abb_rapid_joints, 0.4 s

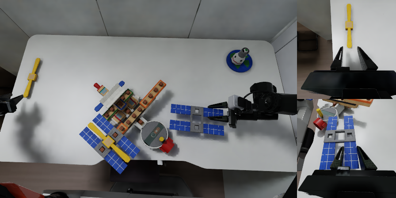R joints -8 131 -67 22 63 -90, 353 -203 64, 5 86 -50, 100 -8 -4, 36. L joints 45 123 -52 -20 -34 34, 360 564 62, 71 -2 -71, -2 -100 0, 41. Camera 178 23 690, 32 2 -95, 8 -100 0
T_ROB_R: MoveAbsJ [-7.6,131.4,-66.6,22.2,63.0,-89.8], vmax, fine, tool0;
T_ROB_R: g_MoveTo 35.8;
T_ROB_L: MoveAbsJ [44.5,123.4,-51.7,-20.3,-34.1,34.3], vmax, fine, tool0;
T_ROB_L: g_MoveTo 40.9;

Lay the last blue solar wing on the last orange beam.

T_ROB_R: MoveAbsJ [5.9,113.8,-49.0,-23.9,50.3,-38.3], vmax, fine, tool0;
T_ROB_R: g_MoveTo 0.0;
T_ROB_L: g_MoveTo 41.7;
